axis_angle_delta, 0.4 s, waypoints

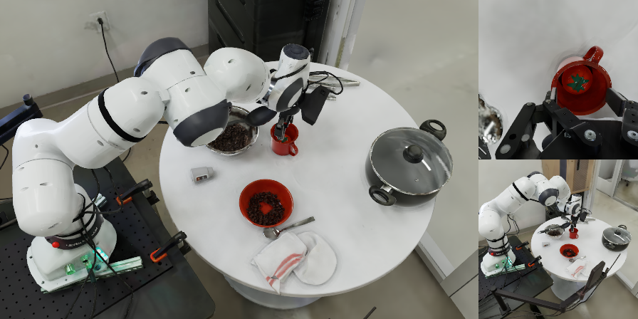R 679 35 95, 1 0 -100, -87 -49 -1, 72. Camera 48 -615 1272, 32 45 -83, 82 -57 0

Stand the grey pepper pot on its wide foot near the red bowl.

position: -0.1 0.0 0.2; rotation: 0.13 0.81 -0.57 0.1; gripper: 7.2
